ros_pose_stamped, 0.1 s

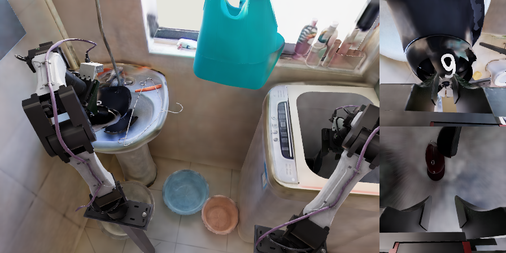R 400 -469 412, 25 -1 -97, 0 -100 1, 53. L 268 432 651, 34 -18 -92, -18 -98 12, 28. Camera -200 -7 1288, 58 12 -80, 19 -98 0
right_pose: {position: {x: 0.3996, y: -0.4692, z: 0.4122}, orientation: {x: 0.992, y: 0.003, z: 0.124, w: 0.004}}
right_gripper: {position: 0.0532}
left_pose: {position: {x: 0.2678, y: 0.4320, z: 0.6511}, orientation: {x: 0.977, y: -0.077, z: 0.182, w: 0.078}}
left_gripper: {position: 0.0277}

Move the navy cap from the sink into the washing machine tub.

right_pose: {position: {x: 0.3865, y: -0.4583, z: 0.4523}, orientation: {x: 0.993, y: -0.001, z: 0.118, w: -0.002}}
right_gripper: {position: 0.0541}
left_pose: {position: {x: 0.2983, y: 0.4130, z: 0.6726}, orientation: {x: 0.950, y: -0.144, z: 0.266, w: 0.074}}
left_gripper: {position: 0.0000}
